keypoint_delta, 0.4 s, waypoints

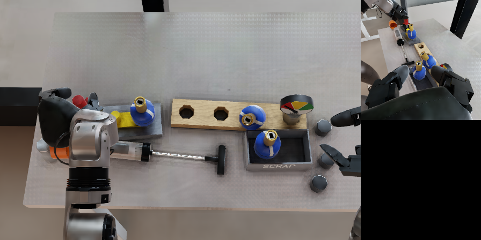R 219 680 258, -81 42 40, 44 0 90, 38, tips -13 59 129, -14 105 127, -47 42 59. L -215 762 373, 18 64 74, -97 1 23, 36, tips 8 62 125, 9 106 132, 45 42 56. Camera 865, -3 92 39, 100 3 0

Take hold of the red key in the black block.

R500500500498500496502500504t500500500i500499500 L497529502495501500507501497
